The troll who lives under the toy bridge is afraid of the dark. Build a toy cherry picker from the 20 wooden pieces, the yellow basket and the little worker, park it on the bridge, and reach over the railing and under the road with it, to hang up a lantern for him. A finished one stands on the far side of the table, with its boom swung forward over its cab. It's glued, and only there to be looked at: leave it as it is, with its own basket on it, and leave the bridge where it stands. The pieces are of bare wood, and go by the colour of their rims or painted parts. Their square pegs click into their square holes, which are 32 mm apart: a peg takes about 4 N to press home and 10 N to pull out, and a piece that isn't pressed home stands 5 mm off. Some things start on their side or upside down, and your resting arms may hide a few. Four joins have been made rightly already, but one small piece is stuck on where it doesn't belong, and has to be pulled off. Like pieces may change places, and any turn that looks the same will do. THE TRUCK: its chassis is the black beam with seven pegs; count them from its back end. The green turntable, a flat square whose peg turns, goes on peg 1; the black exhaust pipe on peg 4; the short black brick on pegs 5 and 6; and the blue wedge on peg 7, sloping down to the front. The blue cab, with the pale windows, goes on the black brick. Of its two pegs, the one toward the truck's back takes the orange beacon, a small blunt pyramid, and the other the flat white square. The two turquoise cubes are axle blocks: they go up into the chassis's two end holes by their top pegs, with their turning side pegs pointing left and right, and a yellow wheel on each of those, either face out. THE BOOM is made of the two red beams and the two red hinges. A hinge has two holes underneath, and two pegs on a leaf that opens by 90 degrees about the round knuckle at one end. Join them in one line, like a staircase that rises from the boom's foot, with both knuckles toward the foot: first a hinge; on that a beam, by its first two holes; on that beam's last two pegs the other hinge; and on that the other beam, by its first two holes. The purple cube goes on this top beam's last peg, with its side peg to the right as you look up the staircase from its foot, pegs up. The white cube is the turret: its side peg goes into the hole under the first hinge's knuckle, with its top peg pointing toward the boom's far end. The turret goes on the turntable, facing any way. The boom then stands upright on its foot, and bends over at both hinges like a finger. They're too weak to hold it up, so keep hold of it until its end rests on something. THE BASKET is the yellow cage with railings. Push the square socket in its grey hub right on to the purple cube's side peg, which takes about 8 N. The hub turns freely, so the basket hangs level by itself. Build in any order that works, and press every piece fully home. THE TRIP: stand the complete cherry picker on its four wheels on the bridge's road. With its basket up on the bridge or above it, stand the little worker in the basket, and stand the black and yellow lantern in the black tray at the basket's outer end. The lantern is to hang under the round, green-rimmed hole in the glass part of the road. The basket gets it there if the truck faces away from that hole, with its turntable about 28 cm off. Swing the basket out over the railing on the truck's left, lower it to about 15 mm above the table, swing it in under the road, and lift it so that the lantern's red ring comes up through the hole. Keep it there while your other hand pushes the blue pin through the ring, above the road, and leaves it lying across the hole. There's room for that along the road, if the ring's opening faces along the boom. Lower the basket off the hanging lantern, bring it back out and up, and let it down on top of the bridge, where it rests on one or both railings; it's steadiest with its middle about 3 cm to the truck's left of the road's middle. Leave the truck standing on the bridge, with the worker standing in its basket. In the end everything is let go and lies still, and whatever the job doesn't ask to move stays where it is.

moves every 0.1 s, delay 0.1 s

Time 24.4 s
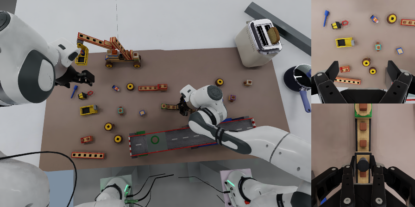C577 R539723296474596502509500600031e621607211 L424641301497600502600503509087e436600184

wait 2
R501502500
R501503500
R502505499
R502508499499499499490
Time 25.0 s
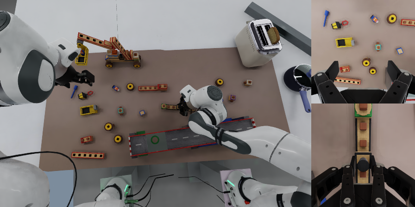C577 R539723296474596503509500600031e621608211 L424641301497600502600503509087e436600184

R502510498
R503512498
R503513497
R503515497
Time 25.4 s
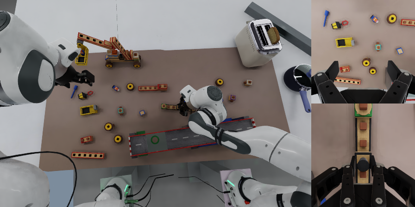C577 R539724296474596503509500600031e621608212 L424641301497600502600503509087e436600184

R504515496
R504514496498499498490
R504514496
R504515496498499498490
R504515496498499498490
R504515496498499498490
R504515496498499498490
R504515496498499498490
R503512497
R502508499499499499490
R502505500
R501502500500499499490
R501502500
R501502500
R501502500
R501502500
R501502500
R501502500
R501502500
R501502500
R501502500
R501502500
R501502500500500499517
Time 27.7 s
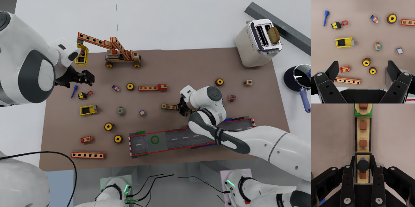C577 R539725296474596503508500600031e621608212 L424641301497600502600503509087e436600184

R501502500500500500517
R501502500500500500517
R501502501500500500512
hold
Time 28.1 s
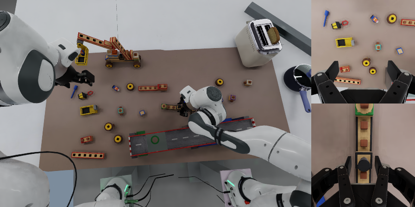C577 R539726295474597502508500600048e621608212 L424641301497600502600503509087e436600184

R500498502
R500497503
R500497502
R500498502
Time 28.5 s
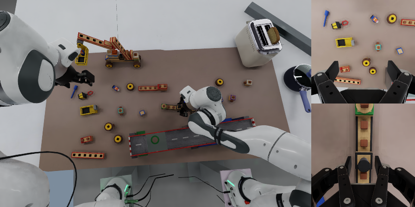C577 R539726295474597502508500600048e621608212 L424641301497600502600503509087e436600184

R501498501
R501498501
R501498501
R501498501
R501498501
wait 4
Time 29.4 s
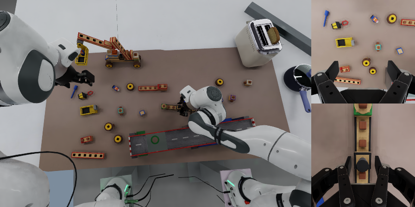C577 R539726296474596503508499600048e621608212 L424641301497600502600503509087e436600184

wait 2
R500494498
R500488498
R501474498
R501461497
R511455498499498498500
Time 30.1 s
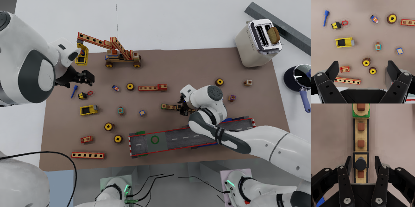C577 R539722297473596503508499600048e622607211 L424641301497600502600503509087e436600184

R520454499499497497500
R532465500499496496510
R541477502499495495510
R545486503499494494510
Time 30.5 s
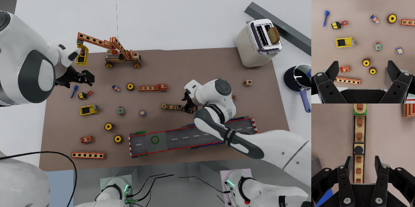C577 R545709298476597503505498600052e625604205 L424641301497600502600503509087e436600184

R548492504499494494500
R549494504500493494500
R550494503500493494500
R538496499500495495500
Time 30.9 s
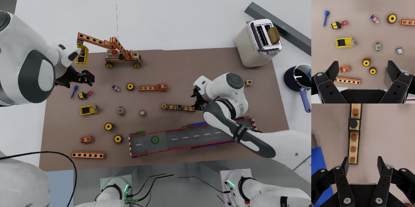C577 R558706301482598501499498600057e628602203 L424641301497600502600503509087e436600184

R538495498500495495500
R540495497500494494500
R546494498500493493500
R538495497500495495500
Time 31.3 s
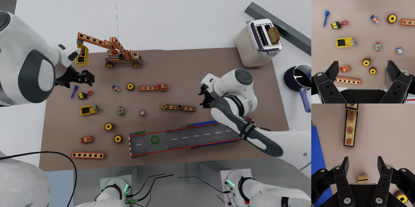C577 R570704304487599501494498600057e630602201 L424641301497600502600503509087e436600184

R539495498500495495500
R541496498500494495500
R544496498500494494500
R537497498499495495500
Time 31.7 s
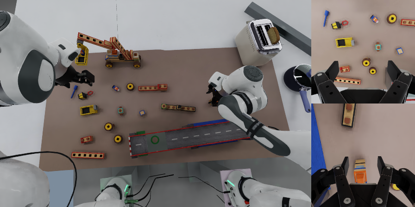C577 R582703306492600501488498599057e631601200 L424641301497600502600503509087e436600184

R532499497499495496500
R527502496499496497500
R523503496500496497500
R521503495500497497500
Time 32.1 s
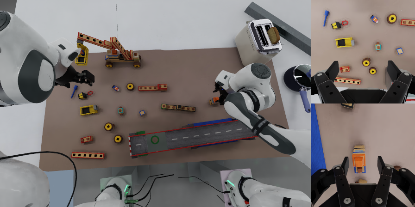C577 R591702307496600501485499599057e633600199 L424641301497600502600503509087e436600184

R517503494500497498500
R515502494500497498500
R512502494
R511503494
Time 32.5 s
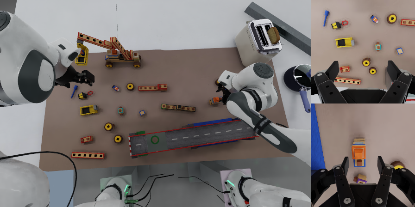C577 R596703308498600501482499598057e633600199 L424641301497600502600503509087e436600184

R510505493
R510506494500498499500
R508505494
R506504495
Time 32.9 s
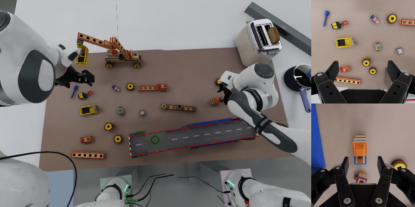C577 R598704308499600500481500598057e634600199 L424641301497600502600503509087e436600184

R503503495
R503502495
R502502496
R502501496
R502501496
R502500497
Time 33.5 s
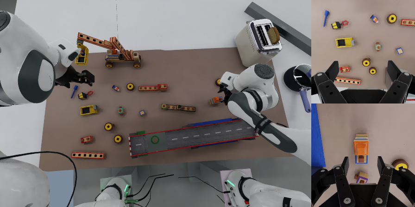C577 R599705307500600500480500598057e634600199 L424641301497600502600503509087e436600184

R501500498
hold
hold
hold
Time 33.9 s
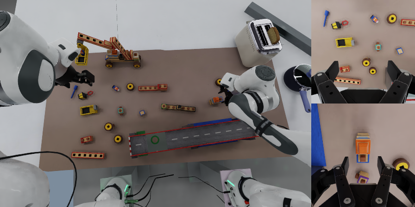C577 R600705306500600501480499598057e634600198 L424641301497600502600503509087e436600184

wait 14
R498505501
R499510501
R499519501
R499527500
R500524500
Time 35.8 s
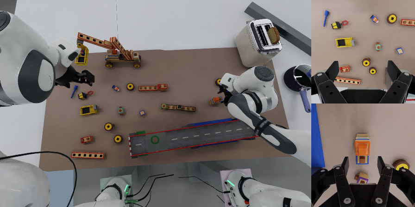C577 R599707307500600501480499598057e634600198 L424641301497600502600503509087e436600184

R500524499
R501521499
R501519499
R501515499
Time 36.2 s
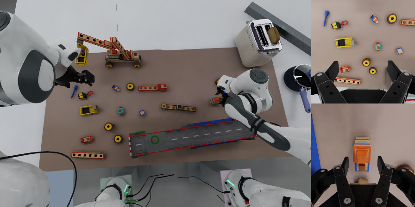C577 R599714307499600500480499598057e633601201 L424641301497600502600503509087e436600184

R502513499
R502512500
R502512500
R502513500
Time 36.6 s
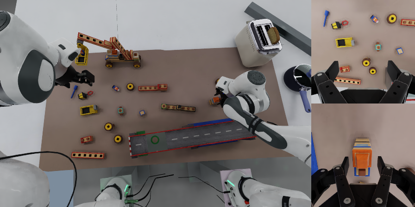C577 R599717307498600500480499598057e633602203 L424641301497600502600503509087e436600184

R502511500
R502510500
R503509500
R503507500
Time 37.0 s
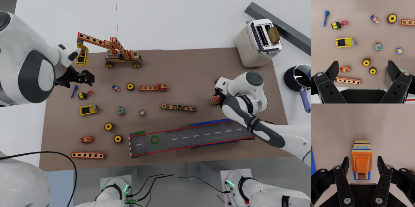C577 R599720307498600500480500598057e633602204 L424641301497600502600503509087e436600184

R503505499
R503504499
R503503500
R503503500
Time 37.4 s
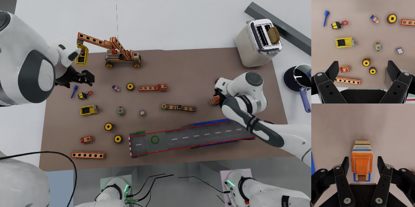C577 R599721307498600500480500598057e633602204 L424641301497600502600503509087e436600184

R503503500
R502502500
R502502500
hold
hold
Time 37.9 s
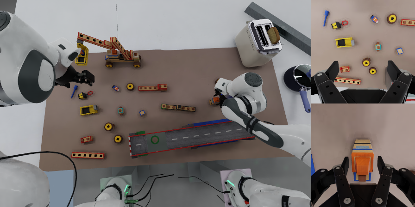C577 R599721307499600500480499598057e633602205 L424641301497600502600503509087e436600184

R500500500500500500460
R499500500500500500460
R499500500500500500460
R499500500500500500460
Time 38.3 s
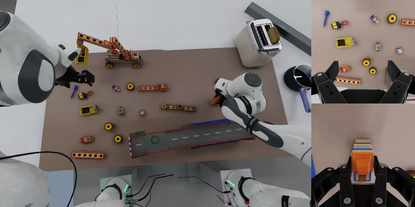C577 R600721307500600501480499598037e633602205 L424641301497600502600503509087e436600184

R499500500500500500468
R499500500500500500468
R499500500500500500468
hold
